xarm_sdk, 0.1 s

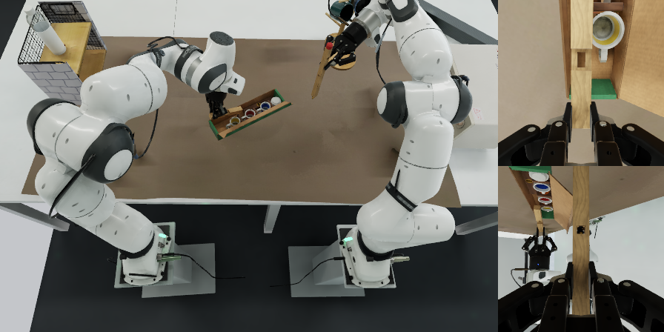R 562 -240 240, -60 70 -39, -76 -65 1, 18. L 438 160 107, -9 17 -98, -86 -50 -1, 21. Camera -203 21 1079, 40 0 -92, 1 -100 0
right.set_servo_cartesian([562.1, -240.2, 239.9, 179.2, 67.3, -50.5])
right.set_gripper_position(178)
left.set_servo_cartesian([437.6, 160.1, 106.7, -179.6, 11.0, -59.8])
left.set_gripper_position(200)

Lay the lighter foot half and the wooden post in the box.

right.set_servo_cartesian([562.1, -240.1, 240.0, 179.2, 67.4, -50.6])
right.set_gripper_position(4)
left.set_servo_cartesian([445.7, 158.9, 98.9, -179.9, 11.0, -59.9])
left.set_gripper_position(0)
